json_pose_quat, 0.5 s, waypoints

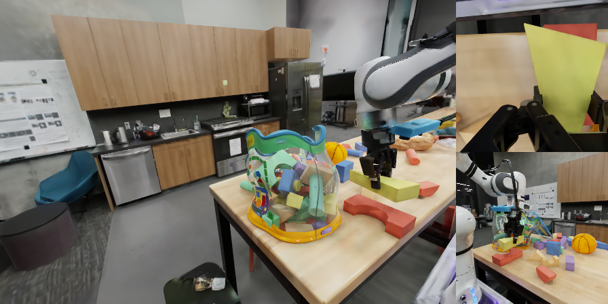R 230 -67 107, -21 4 -98, 12 99 1, 47. Camera 55 550 400, 82 -49 -30, -54 -83 -10
{"arm": {"position": [0.230, -0.067, 0.107], "rotation": [0.107, -0.061, -0.992, -0.013], "gripper": 0.047}}

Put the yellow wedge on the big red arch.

{"arm": {"position": [0.231, -0.058, 0.076], "rotation": [0.094, -0.075, -0.993, -0.008], "gripper": 0.007}}
